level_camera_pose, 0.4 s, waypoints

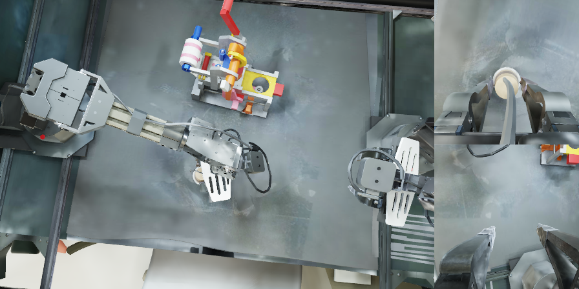R 281 670 67, -43 87 23, 20 -16 97, 50. L -35 845 83, -27 96 -5, -17 0 99, 36. Camera 919, 1 98 19, 100 -1 0
R570667267457587523520484597050 L491711271473596495483500599036

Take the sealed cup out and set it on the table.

R576670276469595510512494599050 L491712271473596496483499599000
